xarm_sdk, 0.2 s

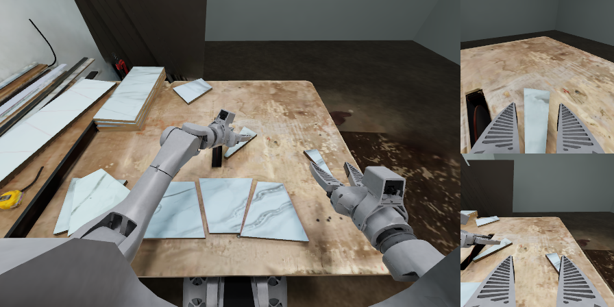R 219 -261 208, 93 -1 -36, -1 -100 0, 90. L 511 -20 69, 68 -47 -56, -57 -82 1, 82. Base. Head 0 48. Camera -107 24 635, 66 0 -75, 0 -100 0
right.set_servo_cartesian([219.4, -261.3, 207.6, 179.7, -68.7, -0.3])
right.set_gripper_position(637)
left.set_servo_cartesian([510.8, -19.5, 69.1, 179.5, -55.6, -34.1])
left.set_gripper_position(583)
base.move(0.0, 0.0, 0.0)
head.move(0.0, 48.3)

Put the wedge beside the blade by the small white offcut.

right.set_servo_cartesian([218.8, -261.9, 207.0, 179.5, -68.6, -0.2])
right.set_gripper_position(639)
left.set_servo_cartesian([511.8, -19.3, 70.2, 179.8, -55.7, -34.4])
left.set_gripper_position(593)
head.move(0.0, 48.2)
